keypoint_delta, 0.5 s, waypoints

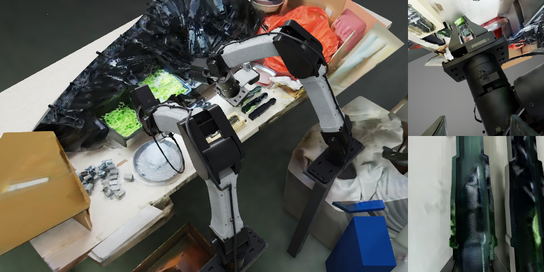R 128 1065 965, 34 90 27, 66 -3 -75, 18. L -9 943 828, 61 40 68, -57 -37 73, 43. Camera 1083, 1 79 61, 100 -1 0

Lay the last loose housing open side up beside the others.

R501505501508500488490500508 L500500500497498503502502497
